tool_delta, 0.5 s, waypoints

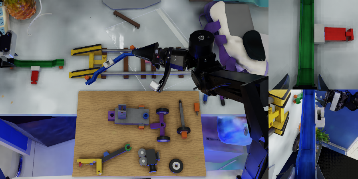R 15 724 402, -96 18 22, -24 -92 -30, 22. L -374 818 430, 57 82 6, 1 7 -100, 32. Camera 855, 1 93 37, 100 -1 0

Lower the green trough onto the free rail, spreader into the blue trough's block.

R506473474522496565478 L500501500499500500501
